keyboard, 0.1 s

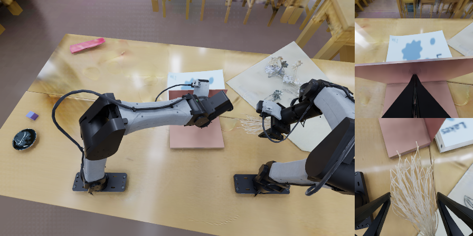R 329 620 284, -45 89 8, 27 5 96, 91. L 69 596 385, -1 64 77, 100 5 -3, 0. Camera 730, -1 89 46, 100 1 0

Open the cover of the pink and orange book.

R> x3 L> w3
